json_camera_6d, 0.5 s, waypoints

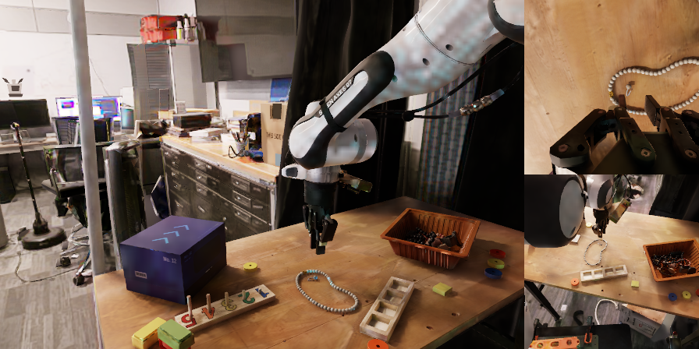R 134 175 835, 1 97 22, 29 21 -93, 25. Camera 466, -3 -97 -25
{"arm": {"position": [0.134, 0.175, 0.835], "rotation": [0.956, -0.074, 0.285, 0.294, 0.212, -0.932], "gripper": 0.025}}

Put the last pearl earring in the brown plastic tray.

{"arm": {"position": [0.133, 0.245, 0.848], "rotation": [0.965, -0.092, 0.244, 0.259, 0.231, -0.938], "gripper": 0.025}}
